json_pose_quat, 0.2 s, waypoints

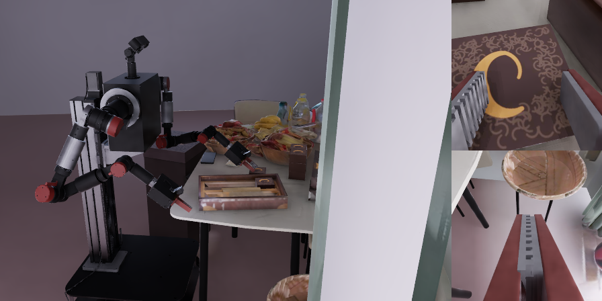R 315 -401 125, 79 0 -62, 3 -100 4, 0. L 544 183 62, 77 -19 -61, -23 -97 0, 42. Camera 607 -1776 870, -10 93 -34, 99 11 0
{"right": {"position": [0.315, -0.401, 0.125], "rotation": [0.011, 0.898, 0.020, 0.438], "gripper": 0.000}, "left": {"position": [0.544, 0.183, 0.062], "rotation": [0.053, 0.891, -0.104, 0.439], "gripper": 0.042}}

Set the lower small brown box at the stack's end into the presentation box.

{"left": {"position": [0.529, 0.179, 0.061], "rotation": [0.048, 0.899, -0.096, 0.423]}}
